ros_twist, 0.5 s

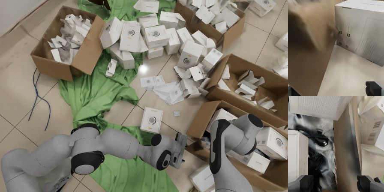R 676 -322 177, -28 0 -96, -96 0 28, 59. L 519 -220 64, 18 -72 -67, -97 -24 0, 77. Camera 386 12 1092, 28 18 -94, 56 -83 1

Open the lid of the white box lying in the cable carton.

right_twist: {linear: {x: 0.032, y: -0.001, z: 0.001}, angular: {x: -0.01, y: -0.05, z: 0.00}}
right_gripper: {position: 0.061}
left_twist: {linear: {x: 0.000, y: 0.000, z: 0.000}, angular: {x: 0.00, y: 0.00, z: 0.00}}
left_gripper: {position: 0.078}
